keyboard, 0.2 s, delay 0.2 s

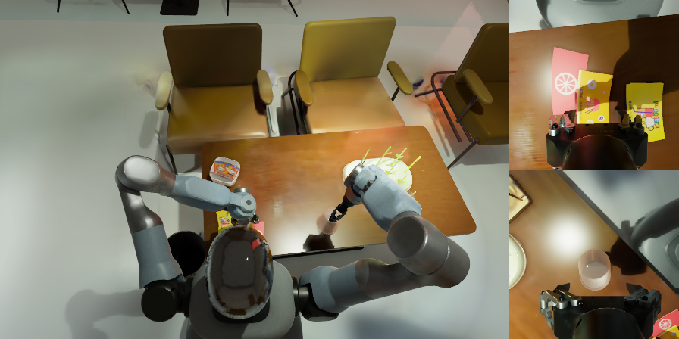R 346 1076 427, -8 100 6, -64 0 -77, 99. L -12 1218 426, 3 99 14, -100 4 -2, 69. Camera 1231, 2 87 50, 100 -2 0

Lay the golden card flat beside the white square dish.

L> r1 x1
